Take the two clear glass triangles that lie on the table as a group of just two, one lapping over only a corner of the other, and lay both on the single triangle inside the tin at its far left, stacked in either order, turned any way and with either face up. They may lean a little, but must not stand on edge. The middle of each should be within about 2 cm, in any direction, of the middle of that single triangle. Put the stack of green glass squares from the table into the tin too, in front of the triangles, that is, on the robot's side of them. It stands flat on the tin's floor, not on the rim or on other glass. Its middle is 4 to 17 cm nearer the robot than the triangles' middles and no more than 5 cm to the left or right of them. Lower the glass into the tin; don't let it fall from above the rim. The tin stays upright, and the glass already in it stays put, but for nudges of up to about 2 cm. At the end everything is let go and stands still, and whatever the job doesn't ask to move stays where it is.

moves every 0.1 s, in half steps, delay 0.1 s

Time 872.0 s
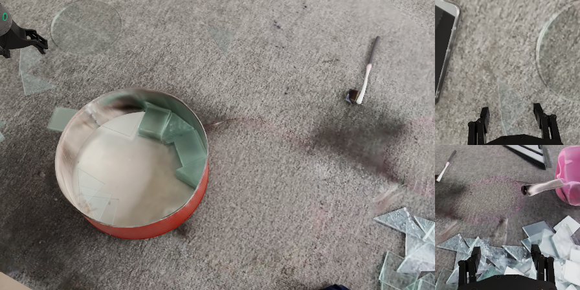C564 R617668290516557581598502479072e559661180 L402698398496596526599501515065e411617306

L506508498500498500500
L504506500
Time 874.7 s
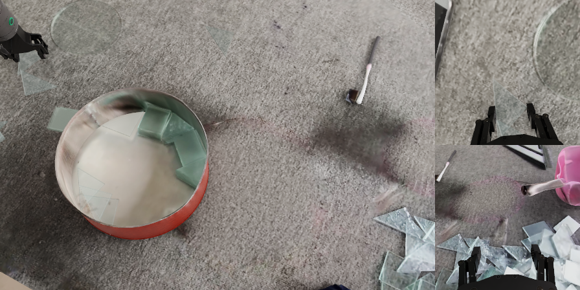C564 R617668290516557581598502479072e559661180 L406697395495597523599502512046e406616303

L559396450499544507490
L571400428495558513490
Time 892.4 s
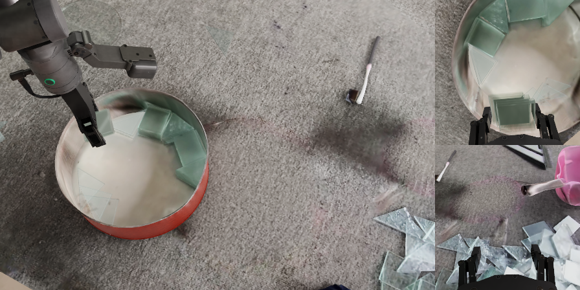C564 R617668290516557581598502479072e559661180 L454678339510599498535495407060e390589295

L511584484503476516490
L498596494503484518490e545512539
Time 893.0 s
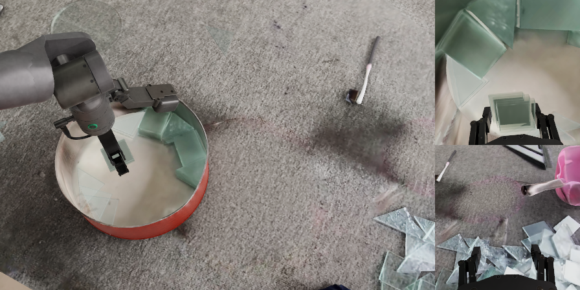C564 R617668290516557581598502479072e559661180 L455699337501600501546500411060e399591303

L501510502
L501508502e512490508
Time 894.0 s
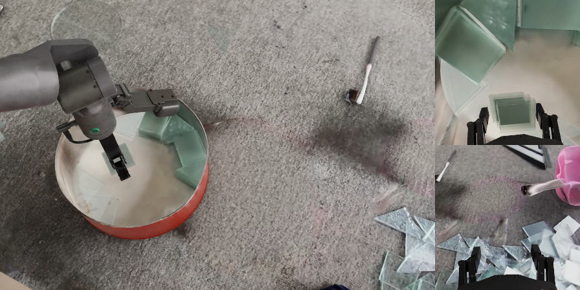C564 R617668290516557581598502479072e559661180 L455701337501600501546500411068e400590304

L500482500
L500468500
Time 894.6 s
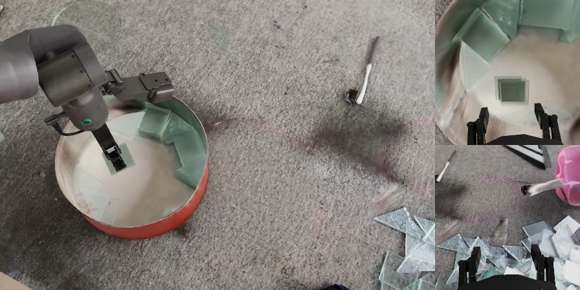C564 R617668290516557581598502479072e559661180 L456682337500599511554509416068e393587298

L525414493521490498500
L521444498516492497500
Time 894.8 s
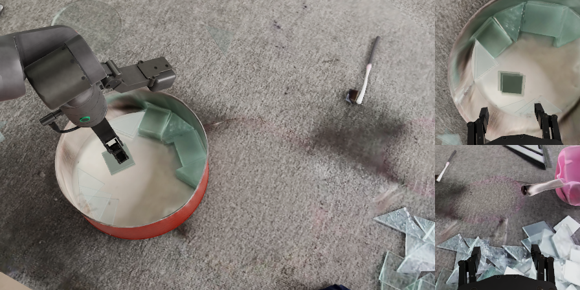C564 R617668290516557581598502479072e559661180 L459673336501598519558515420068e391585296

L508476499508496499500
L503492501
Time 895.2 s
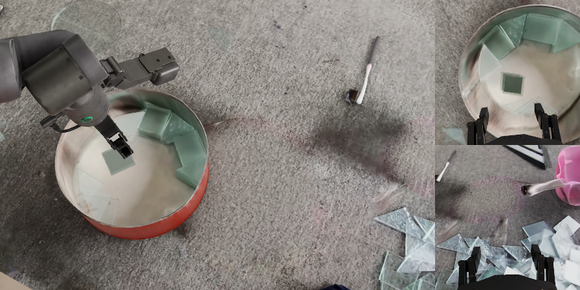C564 R617668290516557581598502479072e559661180 L460670336501597522559517421068e390584295

hold
hold
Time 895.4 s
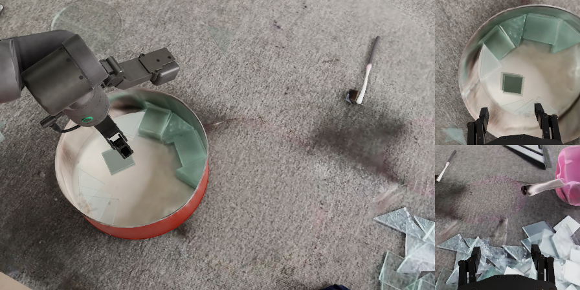C564 R617668290516557581598502479072e559661180 L460670336501597522559517421068e390584295

hold
hold
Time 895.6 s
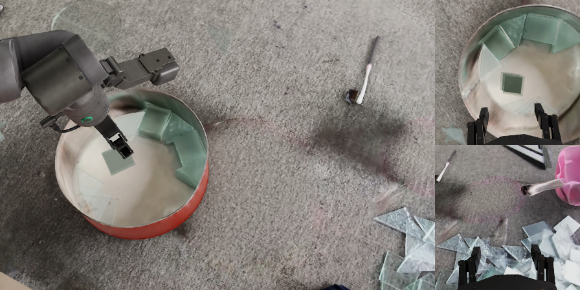C564 R617668290516557581598502479072e559661180 L460670336501597522559517421068e390584295

hold
hold
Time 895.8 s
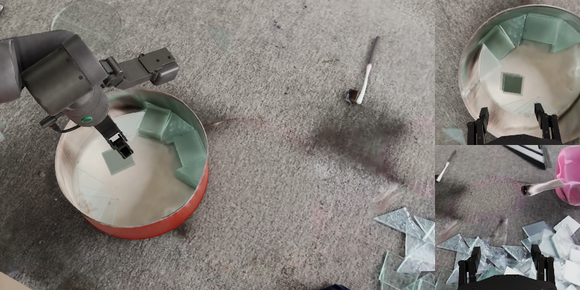C564 R617668290516557581598502479072e559661180 L460670336501597522559517421068e390584295

hold
hold
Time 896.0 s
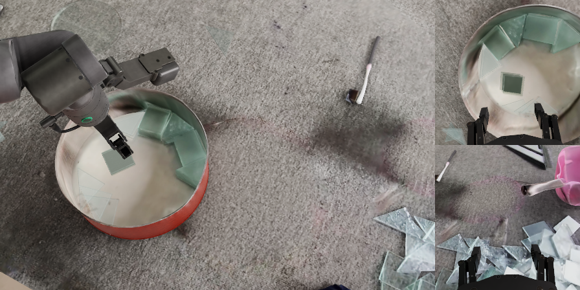C564 R617668290516557581598502479072e559661180 L460670336501597522559517421068e390584295

hold
hold
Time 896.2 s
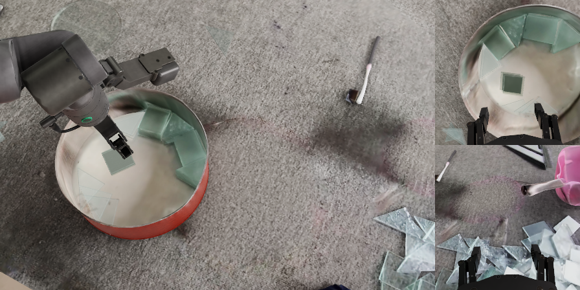C564 R617668290516557581598502479072e559661180 L460670336501597522559517421068e390584295

done
